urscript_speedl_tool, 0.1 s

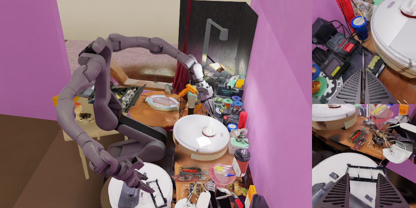R -37 1126 921, 59 77 25, 40 0 -92, 77. L 390 1135 1542, 38 85 -36, -87 19 -45, 8. Camera 1370, 0 56 83, 100 0 0

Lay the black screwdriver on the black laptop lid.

speedl(in_tool([0.000, 0.000, 0.000, 0.00, 0.00, 0.00]), a=5) # right
rq_move(89) # right
speedl(in_tool([-0.018, 0.003, 0.029, 0.00, 0.00, 0.00]), a=5) # left
rq_move(255) # left
